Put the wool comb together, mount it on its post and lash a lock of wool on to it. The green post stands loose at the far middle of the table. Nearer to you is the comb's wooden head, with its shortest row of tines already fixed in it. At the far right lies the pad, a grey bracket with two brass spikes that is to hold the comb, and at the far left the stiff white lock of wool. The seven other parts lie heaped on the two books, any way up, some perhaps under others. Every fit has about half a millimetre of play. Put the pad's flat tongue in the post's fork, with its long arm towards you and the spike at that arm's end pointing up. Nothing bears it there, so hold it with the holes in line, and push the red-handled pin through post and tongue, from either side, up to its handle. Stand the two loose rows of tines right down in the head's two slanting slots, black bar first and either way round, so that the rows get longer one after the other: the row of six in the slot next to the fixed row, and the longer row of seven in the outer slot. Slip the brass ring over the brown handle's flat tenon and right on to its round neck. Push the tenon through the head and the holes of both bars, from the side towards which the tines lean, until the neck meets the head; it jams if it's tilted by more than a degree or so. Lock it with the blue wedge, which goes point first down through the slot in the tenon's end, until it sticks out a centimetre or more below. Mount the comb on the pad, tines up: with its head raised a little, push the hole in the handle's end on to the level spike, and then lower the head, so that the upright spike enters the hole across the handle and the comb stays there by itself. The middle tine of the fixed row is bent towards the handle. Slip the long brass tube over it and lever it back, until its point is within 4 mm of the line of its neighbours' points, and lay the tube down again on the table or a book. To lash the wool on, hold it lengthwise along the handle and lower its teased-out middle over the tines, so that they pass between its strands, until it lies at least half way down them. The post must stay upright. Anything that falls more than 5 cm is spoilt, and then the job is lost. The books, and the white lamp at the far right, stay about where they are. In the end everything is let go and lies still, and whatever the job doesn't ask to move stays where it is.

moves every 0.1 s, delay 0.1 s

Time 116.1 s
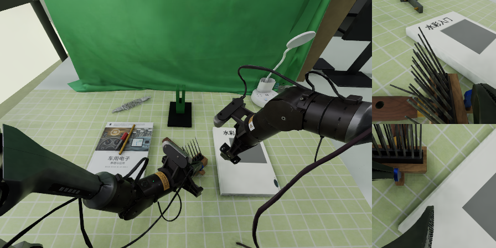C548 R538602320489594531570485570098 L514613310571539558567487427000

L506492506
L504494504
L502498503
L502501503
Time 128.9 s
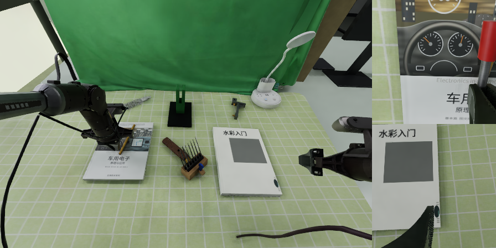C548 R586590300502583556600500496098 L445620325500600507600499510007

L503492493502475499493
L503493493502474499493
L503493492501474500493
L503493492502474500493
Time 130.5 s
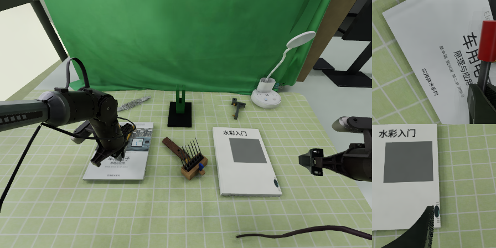C548 R586590300502583556600500496098 L451618316494600502535500594007

L502495490500476500493
L502497491500477500493
L501504493501483500493
L500508495501489500493
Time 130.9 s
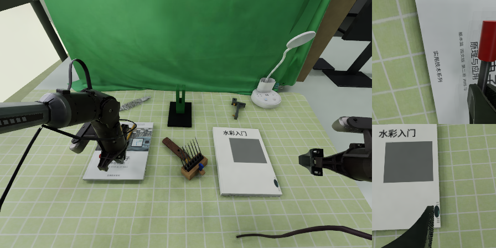C548 R586590300502583556600500496098 L452618313494600500511501599007

L499510498501494500493
L500508501502497500493
L500507502
L499507502
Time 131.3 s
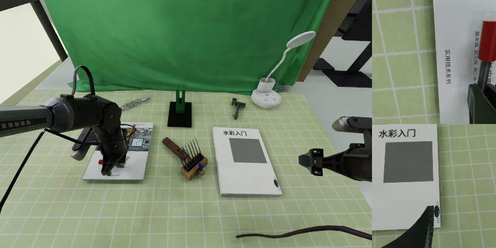C548 R586590300502583556600500496098 L452622312493600499506501600007

L499508502
L499508502
L499505502
L499504501
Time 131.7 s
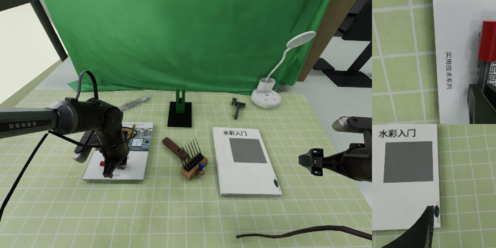C548 R586590300502583556600500496098 L452624312493600499506501600007

L499503501
L499502501
hold
L499500502501500500514
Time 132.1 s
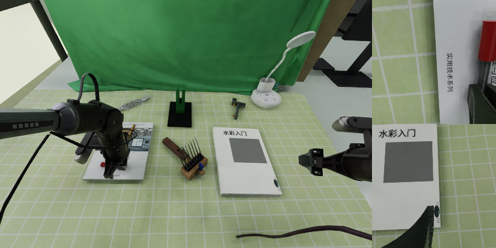C548 R586590300502583556600500496098 L452625312493600499506501600007

L499499501501500500513
L499499501501500500510
hold
hold
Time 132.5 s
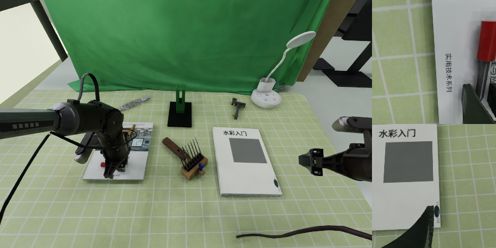C548 R586590300502583556600500496098 L452625312493600500506500600019

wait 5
R498502506500501499465 L500495500
R497504512500501499466 L500489500
R493506525502503499479 L500481500
R490509537504503499500 L501474500500501500500
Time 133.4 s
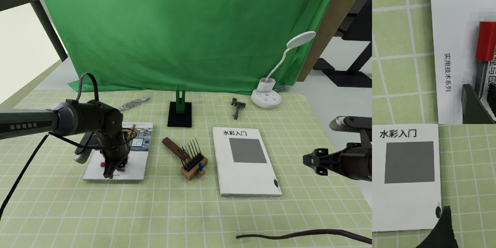C548 R584591302503583555600500495065 L452623312493600501506500600019

R489508539505503500500 L502473501
R488507541506503500500 L502478500499506499540
R487507543506503499500 L501484500498511499540
R485507546506503499500 L501487500498514499530
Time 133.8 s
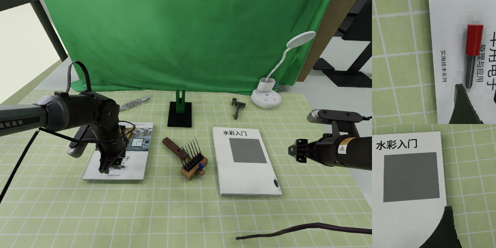C548 R581597314506583556600499491064 L451617312493600501510500599053

R484507547506503500500 L500490500498515498510
R483507547506503500500 L499492501498515498500
R483508546506503500500 L499494501498516498500
R482508546506502500500 L499494501498516498500
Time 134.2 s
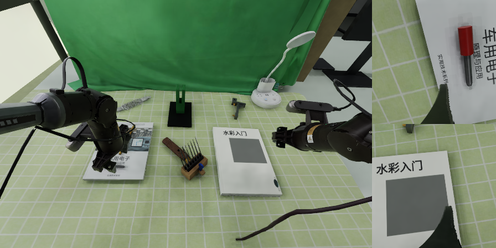C548 R577601327510581558599498486064 L450616312493600500528502596063

R482508546506502501500 L499494501499516498500
R482509546506502501500 L499494502499516498500
R486505534505501501500 L500494502499512498500
R485506534504501500500 L500495501499512498500
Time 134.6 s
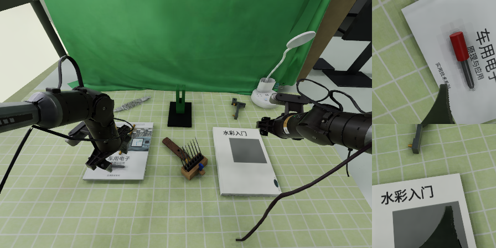C548 R573604339512579561598499483064 L449616312494600500542503591063

R484506537504501500500 L500495501499512498500
R482509542505502500500 L499494501499514498500
R486507532504501500500 L500494501499511498500
R486507533504501500500 L500494501499512498500
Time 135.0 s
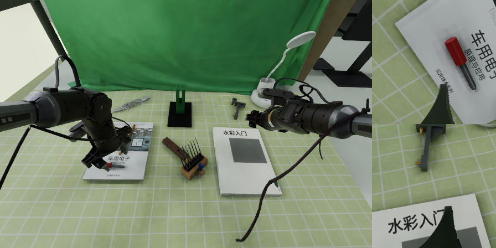C548 R569609351514576563598499479064 L448616312495600499556503583063

R484507537504501500500 L500495501499513498500
R482509542504502500500 L500494502499515498500
R486507532503502500500 L500494502499511498500
R487507531503502499500 L500494502499512498500
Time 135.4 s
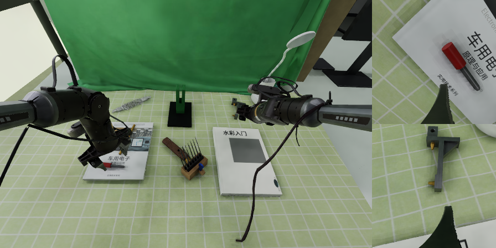C548 R564612363514574565598501478064 L448616312496600499567504574063

R487508534504503499500 L500494502499513498500
R487508537504503499500 L500494502500515498500
R490506528503502499500 L501494501500511498500
R491505522502501499500 L500494501500514497500
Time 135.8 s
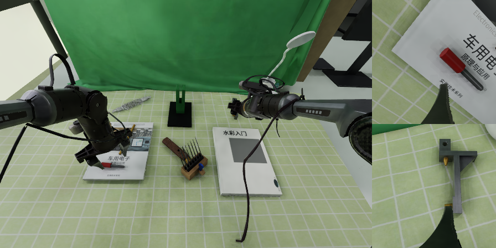C548 R560616373516573567597502475064 L447616313496600499577504564063

R492504520502501499500 L499495501499518497500
R494502515 L500495501499515497500
R495500508 L500495501499517497500
R497499503 L499494501499519497500
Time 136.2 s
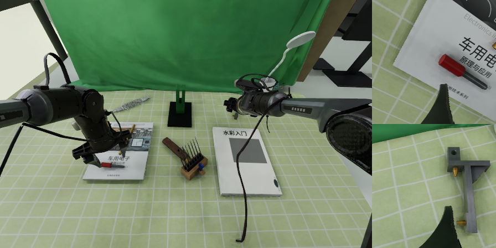C548 R559617378517572568597502474064 L446615313498600498586503550063

R497498502 L499494502500524497500
R497498502 L499494502500525497500
R498498502 L499493503500525496500
R498499501 L499493502500525496500
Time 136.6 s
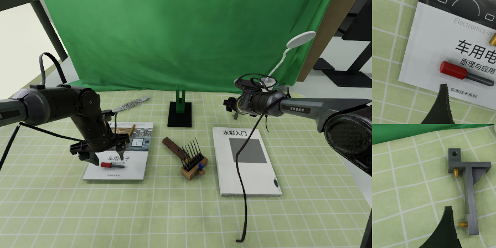C548 R559617378517571568596501474064 L445615312499600498597501525063

L499493502501525496500
L499493502501525496500
L499493502501525496500
L499493502501525496500
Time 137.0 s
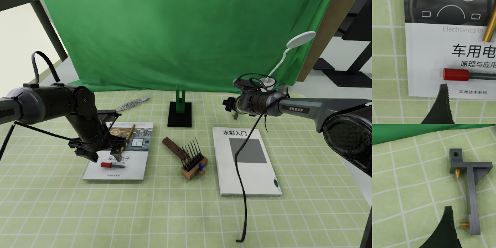C548 R558617378518571568597501474064 L443615313501600498600498498063

L499493502501526496500
L499493502502526496500
L499493502502525496500
L500493502502525496500
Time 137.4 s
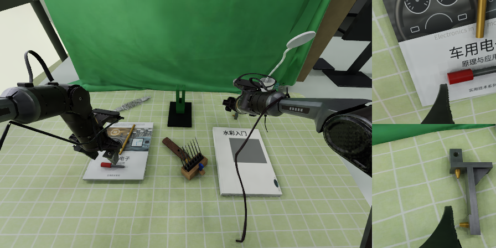C548 R558617378518571568597501474064 L442615313504600498595496469063

L500493502502525495500
L500493502502525495500
L500492502502525495500
L500492502503525496500
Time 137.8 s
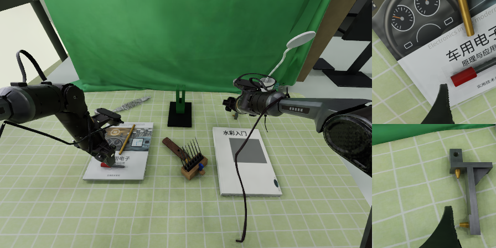C548 R558617378518571568597501474064 L441614312507600498583493445063

L500492502503526496500
L500492502503526496500
L501493502502517496500
L502493502501509497500
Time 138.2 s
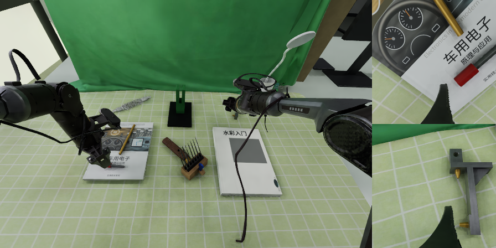C548 R558617378518571568597501474064 L439614312509600498565493424063

L503494502501503498500
L503494502
L503494502
L503494502
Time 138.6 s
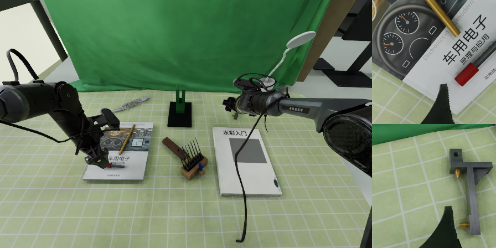C548 R558617378518571568597501474064 L439614312509600498563493423063

L503495502
L502497501
hold
hold
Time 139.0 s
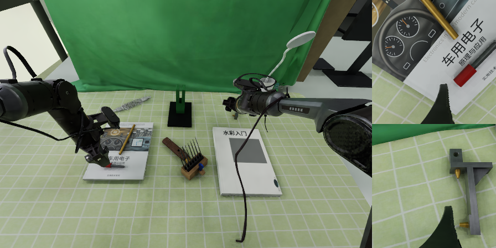C548 R558617378518571568597501474064 L440612313510599498563492423063

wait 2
L499499500501508499500
L497499500502516498500
L496499499503522498500
L496498499503524497500
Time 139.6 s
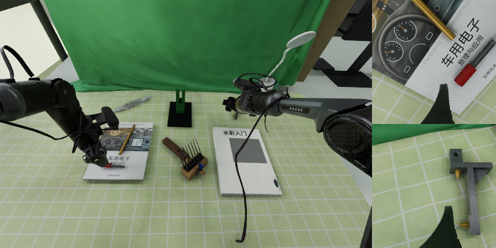C548 R558617378518571568597501474064 L439612313512599499552493415063

L497499499503524497500
L497499499503525498500
L497499499504525498500
L496498499504525498500
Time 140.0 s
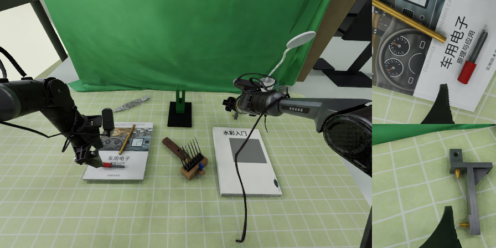C548 R558617378518571568597501474064 L438611313515599499526495404063

L496498498504524498500
L497499498504524498500
L498499498503519498500
L498500498502514498500
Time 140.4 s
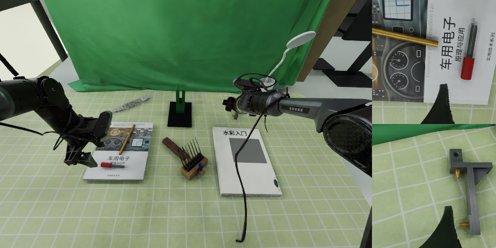C548 R558617378518571568597501474064 L437611313517599500500500400063

L499501498500507499500
L500501499500503500500
hold
hold
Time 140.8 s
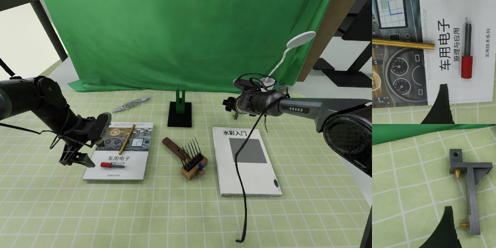C548 R558617378518571568597501474064 L437611312518598500494501400063

R502504504500501500460 L501507499499500500462
R504508509500501499460 L502513499499500500462
R505513514500501499472 L504522499499500500476
R506516516500500499491 L505528499499500500495
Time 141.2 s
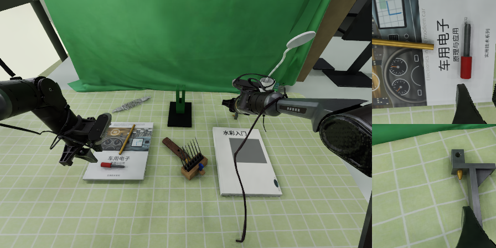C548 R558619380518571568597500474023 L437612312518598499494500400026

R508515516 L506529499
R508512513 L506525499
R506509511 L506521499
R503507510 L505519499
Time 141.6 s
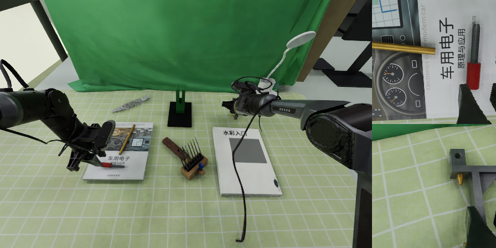C548 R561624384520572567596499473021 L437619312518598500495501400026

R502506510 L505517498
R502506509 L505516498
R502505509 L505516498
R502503506 L504513498
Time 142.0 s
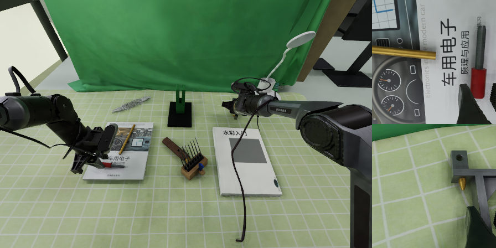C548 R561626386520571567596499472021 L438622312518598500495501400026

R502503506 L504512498
R502503505 L504512497
R501502505 L504511497
R501501503 L504509497
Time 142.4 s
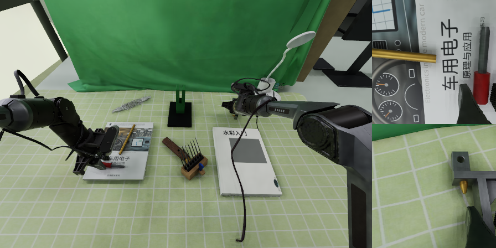C548 R561627387520571567596499473021 L438624312518598500495501400026

R501500503 L503507497
R501499502 L503507497
R501499502 L503507497
L503507497
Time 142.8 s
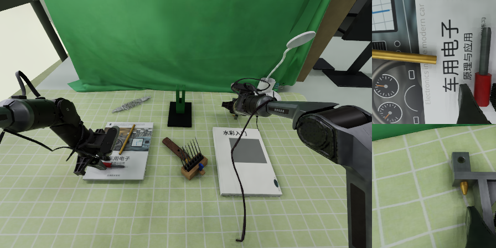C548 R562627388519571567596499473021 L439624312518598500495501400025

L502506498
L501503499
hold
hold
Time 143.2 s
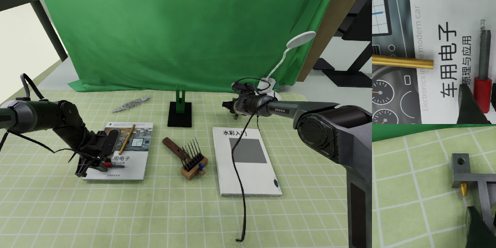C548 R562627388519571568596499474021 L439625312518598499494500400025

hold
hold
R500500500500501501479 L500500500500500500474
R500500500500501501479 L500500500500499500474
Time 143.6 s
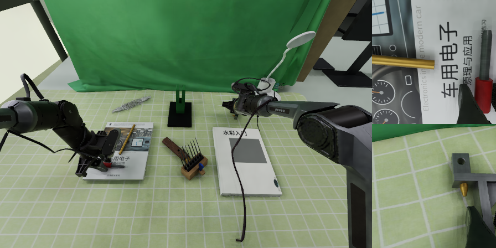C548 R562627388519571568596500474008 L439625312518598499494500400013

R500500500500501500492 L500500500500499500487
R500500500500500500492 L500500500500500500487
R500500500500500500492 L500500500500500500487
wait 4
R500496500 L500496500
R500491500 L500491500
R497481497501500501492 L502481504501500500490
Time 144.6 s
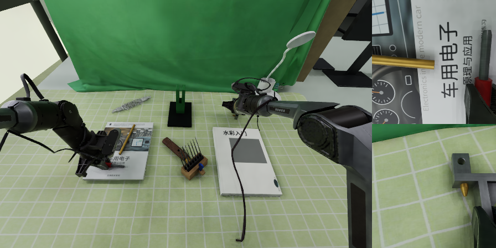C548 R561627388518572567596500473009 L439625312518598499494500400013

R495471495501500502492 L504472509502500500490
R488464488503499506492 L509471524507499499490
R483463482503497509492 L513475534510499499490
R480466478504497511492 L515479539511499499490
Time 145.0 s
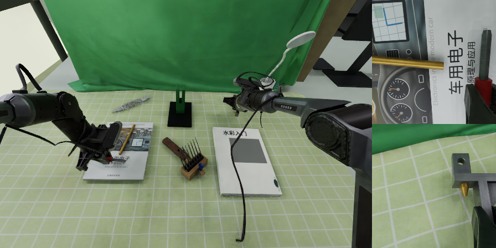C548 R560619385516572568596505472009 L442619317518598503494504400013

R475470477504496513492 L517482542512499499490
R473471477505496514492 L518486544512498499490
R473472477505496515492 L519487546513498499490
R478477482505497512492 L514488537510498499490
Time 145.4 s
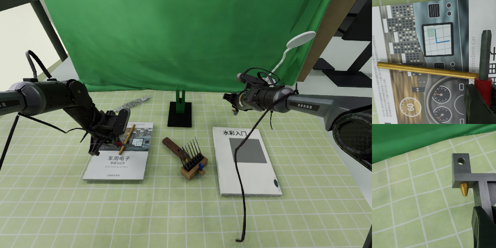C548 R555612379505571570595517475009 L447616327519597512494514401013

R478482481504497513492 L514488537510498499490
R477486478502497514492 L515487540511499499490
R475487474502496515492 L517485545513499498490
R478488479502497512492 L513487537511499499490
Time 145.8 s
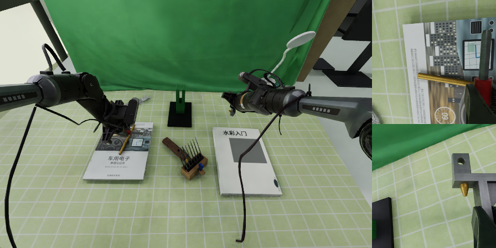C548 R548608371493569572592532477009 L453613340521595523495525403013

R477488481502497513492 L513486537511498499490
R476488481502497514492 L515485540512498499490
R474488478502496515492 L516484545513499499490
R478490482502497513492 L512485537511499499490
